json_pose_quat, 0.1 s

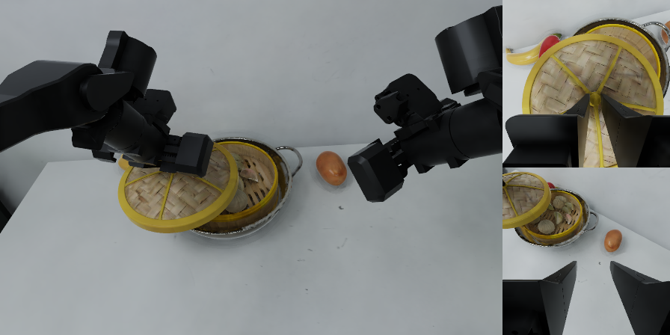R 367 -165 221, 56 38 -74, 56 -83 0, 40. L 431 157 184, 46 -14 -88, -31 -95 -1, 11. Camera 35 3 549, 71 3 -70, -3 -100 -8
{"right": {"position": [0.367, -0.165, 0.221], "rotation": [0.106, -0.892, -0.270, -0.347], "gripper": 0.040}, "left": {"position": [0.431, 0.157, 0.184], "rotation": [0.036, 0.957, -0.152, 0.244], "gripper": 0.011}}

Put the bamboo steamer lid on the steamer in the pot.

{"right": {"position": [0.367, -0.166, 0.221], "rotation": [0.106, -0.892, -0.269, -0.346]}, "left": {"position": [0.467, 0.114, 0.175], "rotation": [0.043, 0.952, -0.182, 0.243], "gripper": 0.000}}
